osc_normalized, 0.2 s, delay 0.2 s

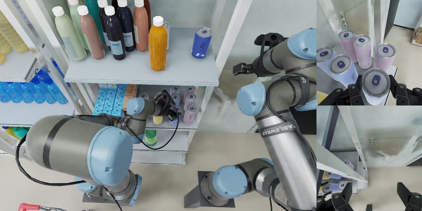R 373 -341 426, 49 1 -87, -2 -100 -2, 88. L 364 -82 138, 36 -65 -67, -87 -49 0, 55. Camera -139 4 983, 53 1 -85, 3 -100 1

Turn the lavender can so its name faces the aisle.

[0.000, 0.000, 0.000, 0.000, 0.000, 0.000, -1.00, -0.004, 0.011, 0.069, -0.002, 0.002, 0.115, -0.60]
